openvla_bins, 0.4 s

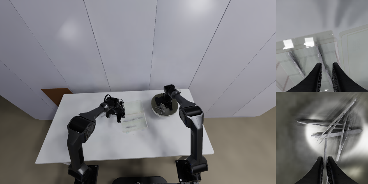R 231 119 991, 10 63 77, -19 -75 64, 6. L -112 180 931, 24 56 79, 1 -82 58, 13. Camera 913, -1 -62 -78

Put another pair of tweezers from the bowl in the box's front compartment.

122 120 110 137 155 176 0 113 119 131 135 141 154 31
